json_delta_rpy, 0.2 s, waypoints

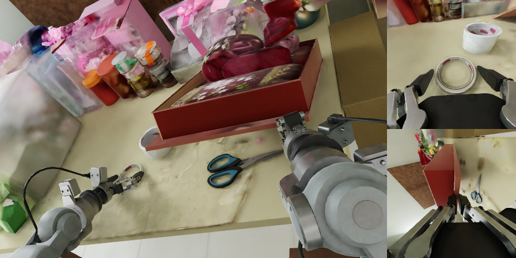R 531 -78 217, 81 41 -41, -48 6 -88, 9. L 663 468 8, 82 -6 -57, -7 -100 -1, 97. Camera 91 -242 705, 63 46 -63, 12 -86 -50

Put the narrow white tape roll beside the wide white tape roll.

{"right": {"position": {"x": 0.0, "y": 0.1, "z": -0.2}, "rotation": {"roll": 0.1, "pitch": 0.0, "yaw": 0.0}, "grip": 0.00}, "left": {"position": {"x": -0.7, "y": -2.0, "z": -0.9}, "rotation": {"roll": -0.3, "pitch": 0.3, "yaw": -0.2}, "grip": 1.00}}
